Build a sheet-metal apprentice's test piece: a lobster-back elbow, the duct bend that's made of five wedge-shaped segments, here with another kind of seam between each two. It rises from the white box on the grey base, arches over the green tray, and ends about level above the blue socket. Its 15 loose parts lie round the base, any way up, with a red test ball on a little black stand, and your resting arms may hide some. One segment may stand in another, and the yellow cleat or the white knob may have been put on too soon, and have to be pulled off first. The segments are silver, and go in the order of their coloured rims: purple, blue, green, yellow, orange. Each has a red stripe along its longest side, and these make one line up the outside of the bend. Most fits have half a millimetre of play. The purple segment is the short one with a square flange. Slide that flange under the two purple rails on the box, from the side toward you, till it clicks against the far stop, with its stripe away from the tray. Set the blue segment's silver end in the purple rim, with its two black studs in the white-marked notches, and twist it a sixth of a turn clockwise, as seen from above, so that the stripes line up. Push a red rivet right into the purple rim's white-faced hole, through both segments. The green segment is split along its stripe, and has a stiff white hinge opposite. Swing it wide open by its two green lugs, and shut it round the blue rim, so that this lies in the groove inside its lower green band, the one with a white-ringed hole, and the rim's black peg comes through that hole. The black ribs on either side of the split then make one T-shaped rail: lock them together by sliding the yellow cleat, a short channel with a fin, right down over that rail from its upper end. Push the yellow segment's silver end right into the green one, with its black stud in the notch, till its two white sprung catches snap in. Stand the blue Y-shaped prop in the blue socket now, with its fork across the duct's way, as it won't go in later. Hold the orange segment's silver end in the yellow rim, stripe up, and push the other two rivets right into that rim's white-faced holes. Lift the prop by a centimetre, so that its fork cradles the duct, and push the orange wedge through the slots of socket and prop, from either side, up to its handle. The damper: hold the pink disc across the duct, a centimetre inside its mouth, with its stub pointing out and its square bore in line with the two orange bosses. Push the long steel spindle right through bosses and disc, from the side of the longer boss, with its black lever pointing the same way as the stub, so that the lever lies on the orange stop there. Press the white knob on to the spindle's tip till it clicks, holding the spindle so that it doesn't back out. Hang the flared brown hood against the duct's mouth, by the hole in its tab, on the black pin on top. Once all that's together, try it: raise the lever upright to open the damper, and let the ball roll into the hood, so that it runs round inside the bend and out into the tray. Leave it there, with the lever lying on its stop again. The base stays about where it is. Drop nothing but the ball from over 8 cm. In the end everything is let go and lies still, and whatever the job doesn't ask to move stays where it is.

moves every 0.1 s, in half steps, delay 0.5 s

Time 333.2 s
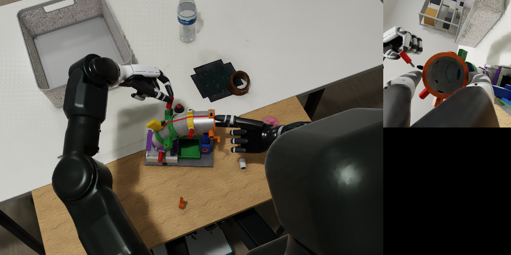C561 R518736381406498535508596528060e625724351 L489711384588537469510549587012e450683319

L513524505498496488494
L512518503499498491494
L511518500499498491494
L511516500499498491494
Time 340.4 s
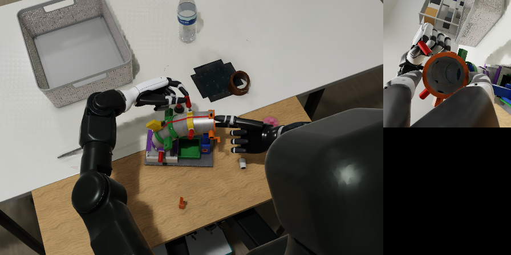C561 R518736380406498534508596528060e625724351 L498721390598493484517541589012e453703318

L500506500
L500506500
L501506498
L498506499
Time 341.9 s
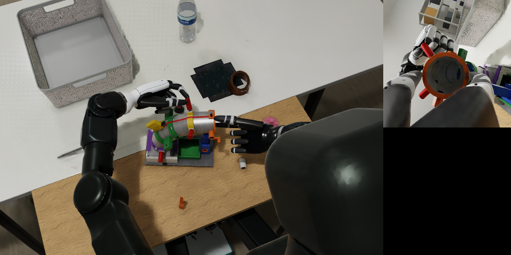C561 R518736380406498534508596528060e625724351 L498723390598490485518544588012e453704317

L503502499502506516494
L502504501496508516494
L503500503490508513494
L500502504486506507494
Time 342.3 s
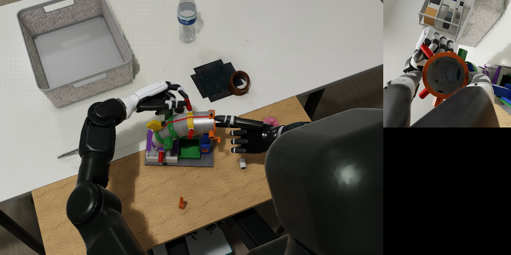C561 R518736380406498535508596528060e625724351 L498723389599490487516535592012e450708314

L500502504484504502494
L501502503484500496494
L499504502487496490494
L498502499500496494494
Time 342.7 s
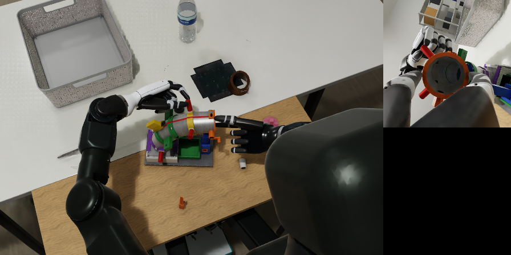C561 R518736380406498535508596528060e625724351 L499723389598497483517537591012e451705316

L497502497512494496494
L500504496511496500494
L497506497
L498504499
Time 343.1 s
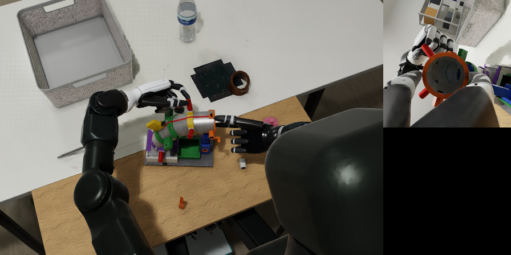C561 R518736380406498535508596528060e625724351 L499723389598494483518545587012e453703318

hold
L499504497
L498504499
L500500500
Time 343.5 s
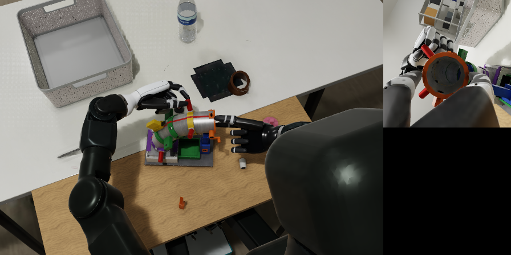C561 R518736380406498535508596528060e625724351 L498723389599493485517540590012e451706316

hold
hold
hold
hold
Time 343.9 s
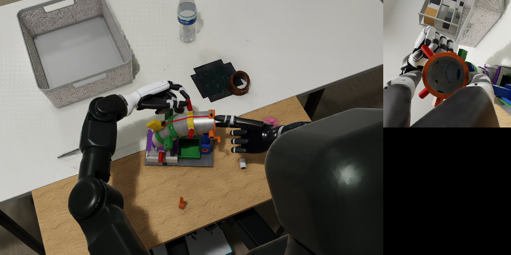C561 R518736380406498535508596528060e625724351 L498723389599493485517540590012e451706316

hold
hold
hold
L500500500500500500519
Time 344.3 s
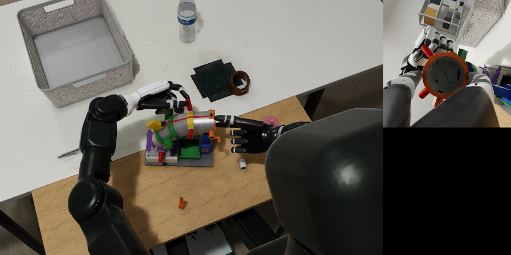C561 R518736380406498535508596528060e625724351 L498723389599493485517540590012e451706315

L500500500500500500519
L500500500500500500513
L501492503503500497505
L501490503
L501490503
L501492503
L501494503
hold
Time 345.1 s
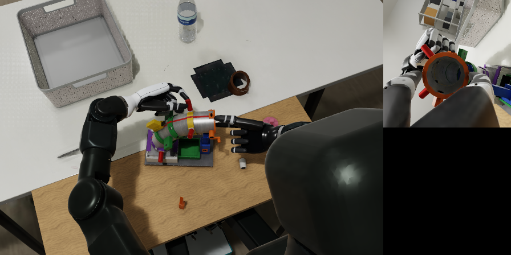C561 R518736380406498535508596528060e625724351 L498725388599494485516541590017e451706315

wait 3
R500500500500500500518
R500500500500500500518
R500500500500500500516
R500500500500500500505
hold
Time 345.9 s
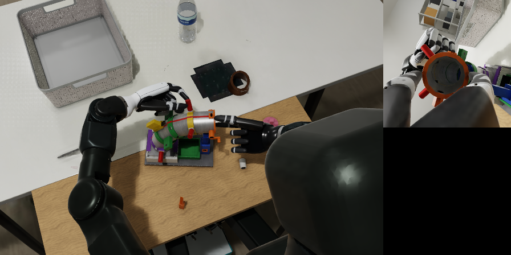C561 R518736380406498535508596528060e625724351 L498725389599494485516541590017e451706315

hold
hold
hold
hold
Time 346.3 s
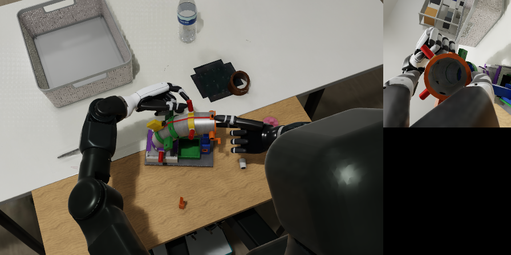C561 R518736380406498535508596528066e625724351 L498725389599494485516541590017e451706315

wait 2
R512498498 L485494500
R519496497 L471488501499500497500
R520500498 L469486502
R520498498 L474488505
R518500499e520482499 L480490502500498500500
R516500498e519480501 L482490501
R515500500 L485492500
R513494501 L485492500501500498500
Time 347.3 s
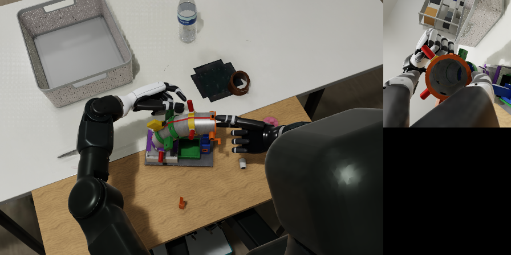C561 R519735380406498535508596528066e626723351 L494724389599493485517541590017e451705316

R511496500 L484492502
R511498500 L487494501
R508498501 L493496501
R504498500
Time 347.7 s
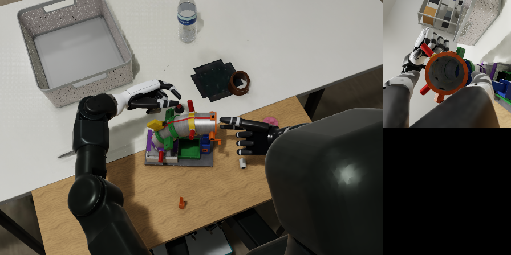C561 R522736379406499534509596528066e629722351 L492722389599492485517541590017e451703317

hold
hold
hold
hold
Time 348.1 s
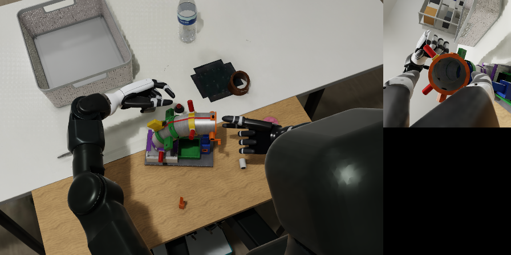C561 R523735379406498534509596528066e630720351 L488721389599492486516540590017e452702317

R506474492507500505460 L478480476504494484500
R507448483513498510460 L456460454506488470500
R498434478523496514471 L434472439504482469500
R491432479526496515494 L428492438502478473500
R489446480521494513500 L448500446502484479500
R482446480523492514500 L454502449501484481500
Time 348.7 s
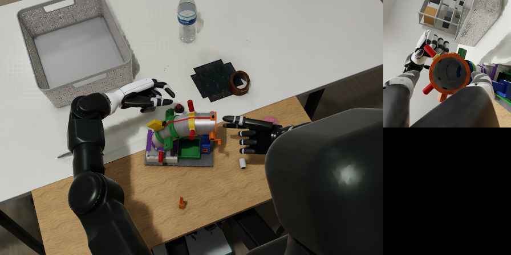C561 R523734379406498534508596528060e631720351 L490719389598490485518539591017e450703315

R478438480527492513500 L455498447503480477500
R478442480523494514500 L460500451503482482500
R474440474524490514500 L452506448502478484500
R470438468529488514500 L451502445504476480500
